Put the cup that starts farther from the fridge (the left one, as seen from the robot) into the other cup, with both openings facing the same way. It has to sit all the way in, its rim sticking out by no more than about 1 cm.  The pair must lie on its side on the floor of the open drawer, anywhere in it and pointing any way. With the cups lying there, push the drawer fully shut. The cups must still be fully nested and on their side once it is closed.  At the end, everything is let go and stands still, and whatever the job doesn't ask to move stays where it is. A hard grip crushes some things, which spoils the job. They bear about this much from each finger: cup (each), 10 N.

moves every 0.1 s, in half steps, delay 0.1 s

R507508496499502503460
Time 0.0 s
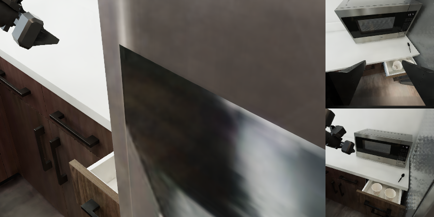C536 R439596453563563545558501418087

R512516493500506504460
R527538483499510510460
R538554478499514513472
R554574469498522520494
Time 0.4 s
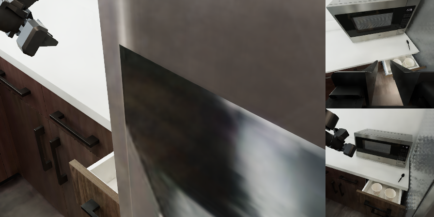C536 R444603449562567540552503415025

R562584463499526522500
R569590459499528524500
R569592459499526524500
R567592460499526524500
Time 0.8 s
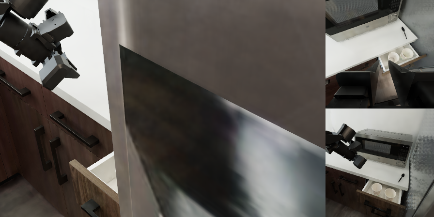C536 R456621442556578528535509407021

R569592459499528524500
R567590460500528523500
R569588459499528522500
R564588462498524520500
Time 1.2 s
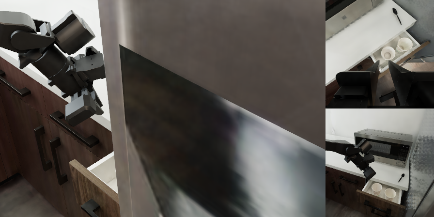C536 R469640434547587518515513402021

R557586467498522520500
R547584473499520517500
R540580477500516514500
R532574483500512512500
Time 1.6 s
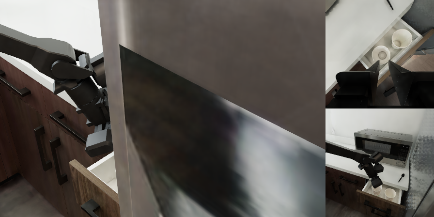C536 R478657428537592511499512401021

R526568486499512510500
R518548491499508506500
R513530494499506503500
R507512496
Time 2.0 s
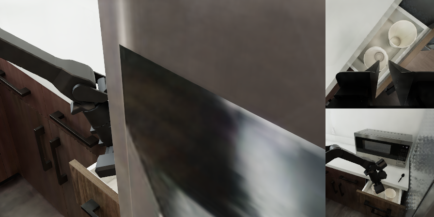C536 R481668426533594509493511401021

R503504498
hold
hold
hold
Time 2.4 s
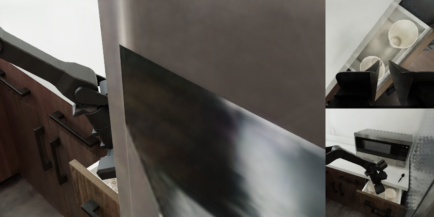C536 R482669426533594508493511401021

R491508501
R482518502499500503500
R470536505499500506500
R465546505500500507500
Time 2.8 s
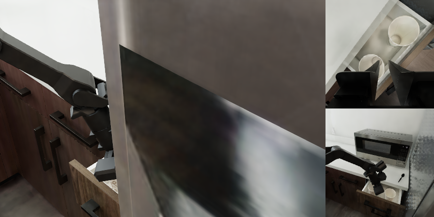C536 R479672426532594508492511401021

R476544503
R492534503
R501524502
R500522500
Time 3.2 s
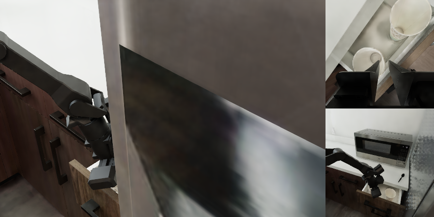C536 R476679426530595508492510401021

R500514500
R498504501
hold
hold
